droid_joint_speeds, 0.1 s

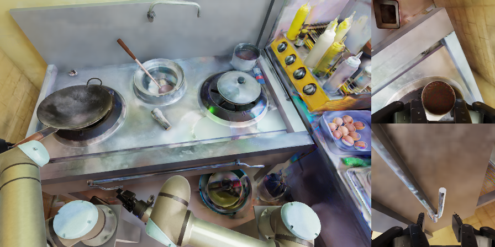R joints 162 0 84 -264 -103 -66, 153 344 -117, 51 86 -1, -35 20 -91, 44. L joints 123 -125 137 -129 -97 58, 237 639 240, 44 14 -89, 38 87 32, 36. Camera -86 13 944, 53 0 -85, 0 -100 1

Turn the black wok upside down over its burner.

[0.00, 0.00, 0.00, 0.00, 0.00, 0.00, 0.49, 0.06, 0.00, -0.20, 0.22, -0.09, 0.08, 1.00]
